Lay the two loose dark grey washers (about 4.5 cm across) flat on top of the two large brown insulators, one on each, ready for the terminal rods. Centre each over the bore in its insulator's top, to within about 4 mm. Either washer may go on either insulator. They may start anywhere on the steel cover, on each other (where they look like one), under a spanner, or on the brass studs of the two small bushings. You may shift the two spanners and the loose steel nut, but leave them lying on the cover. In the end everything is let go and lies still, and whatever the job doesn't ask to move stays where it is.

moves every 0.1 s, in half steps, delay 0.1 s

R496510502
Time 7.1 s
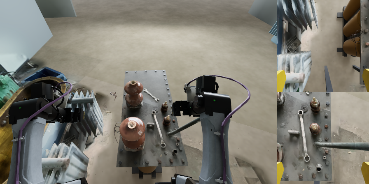C548 R551637337501586550600499501093 L413639333500589546600498503093

R494518503
R485542511500498502486
R476552518504496502486
R470560521508496501477
R467556525514496499484
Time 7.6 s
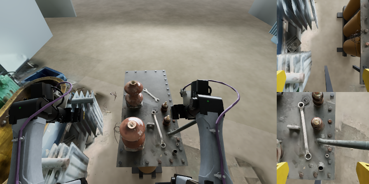C548 R548647337498590544600501503077 L413639333500589546600498503093

R471550529516498498491
R477548534516500498485
R478550536516500498485
R478548536516500498492
R477550534517500496492
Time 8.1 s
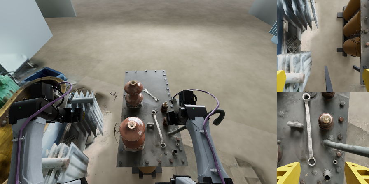C548 R541665340494590542600502508051 L413639333500589546600498503093

R476548538519500496492
R478548536516500498495
R480550538516502498500
R478554540514502497500
R476560540512500497500
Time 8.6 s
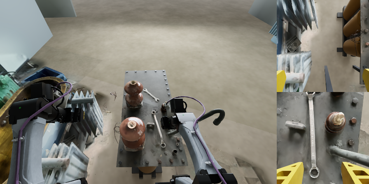C548 R536679342493589544599502512043 L413639333500589546600498503093

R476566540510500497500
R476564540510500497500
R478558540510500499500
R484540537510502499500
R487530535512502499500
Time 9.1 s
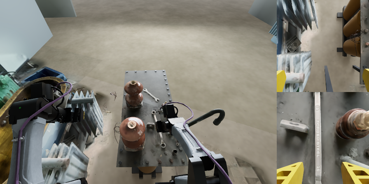C548 R531694346492590543599501515043 L413640333500589546600498503093

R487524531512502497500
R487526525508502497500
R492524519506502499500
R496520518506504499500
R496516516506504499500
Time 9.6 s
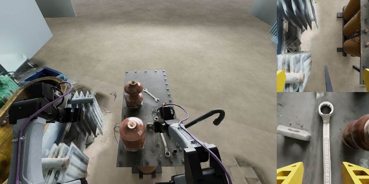C548 R528700349492589546599501516043 L413640333500589546600498503093

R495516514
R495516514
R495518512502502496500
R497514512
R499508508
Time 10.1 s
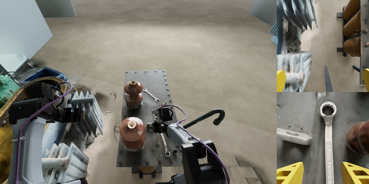C548 R527703350491588546599501516043 L413640333500589546600498503093

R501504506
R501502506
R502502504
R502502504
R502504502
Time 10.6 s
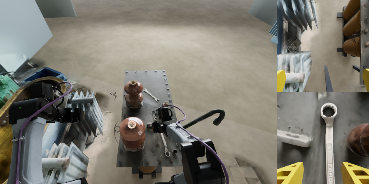C548 R526703351492588547599501516043 L413640333500589546600498503093

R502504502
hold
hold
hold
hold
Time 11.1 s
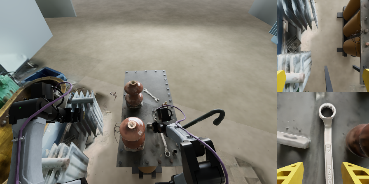C548 R527704351493588547599499515043 L413640333500589546600498503093

R497492506502502500500
R493484511502506500500
R487468529506518501505
R483450549508526501505
R483432571514538501510
R488426581514548501508
R498442578514552499509
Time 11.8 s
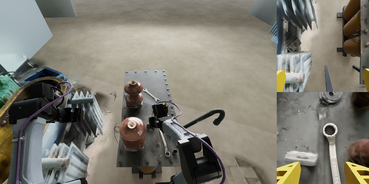C548 R522698359499585553600499504052 L413640333500589546600498503093

R509458575514554497506
R519482572515556495505
R525494575517556494500
R527506573519552492500
R526508567521546490500
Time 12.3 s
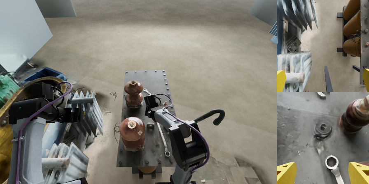C548 R522695374517580558596498473061 L413640333500589546600498503093

R522504560525540492500
R515490548523528494500
R512486543520524496500
R510484541519520496500
R508490541519518496500
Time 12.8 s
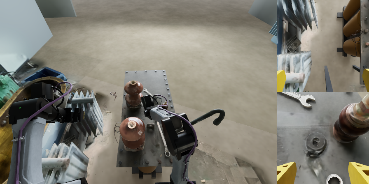C548 R524700381532574559589497456061 L413640333500589546600498503093

R507494533515516495500
R507494531513514495500
R505488529513512495500
R505488529513510495500
R505490527513510495500
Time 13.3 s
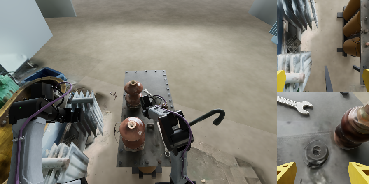C548 R525703384538571560586497449061 L413640333500589546600498503093

R503492526511510495500
R504488522508508497500
R502484518508506497500
R502480516508506499500
R502482516506504499500
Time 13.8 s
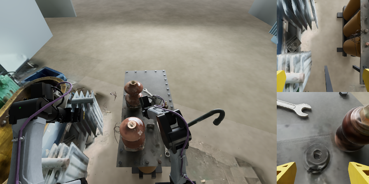C548 R526704386540569560584497446061 L413640333500589546600498503093

R503482514506504497500
R503482514504502496500
R503486510
R501494506
hold
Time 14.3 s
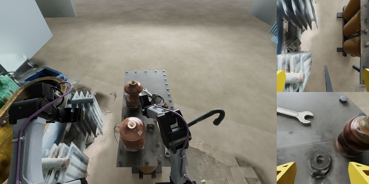C548 R525702388542567562583499445061 L413640333500589546600498503093

R502504498
R502504496
hold
R500502496
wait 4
R502510502500500500500
R499520508502500500500
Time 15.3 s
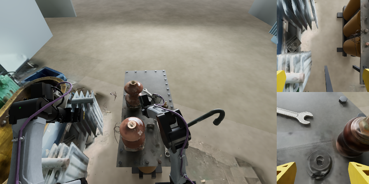C548 R526702388542567561583498445061 L413640333500589546600498503093

R501532514504500502500
R500538518506500503500
R498532520508500503500
R500524518508500503500
R503518514508500503500
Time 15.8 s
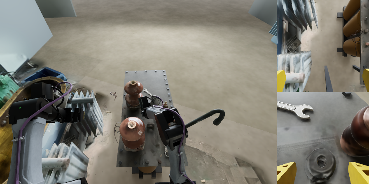C548 R525708389542567561583497445061 L413640333500589546600498503093

R503516510
R503518506504500502500
R506520503
R506522499498500500500
R506522499
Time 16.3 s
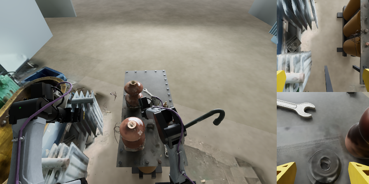C548 R525710390542566562583499445061 L413640333500589546600498503093

R504518498
R506514501
R506510501
R506508501
R506508501
R504508500
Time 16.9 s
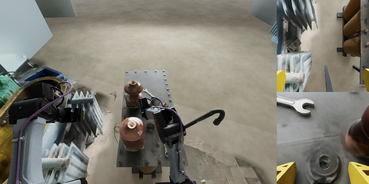C548 R525712390542567561583498445061 L413640333500589546600498503093

R504510500
R502510498
R502508498
R502504498
R502504498
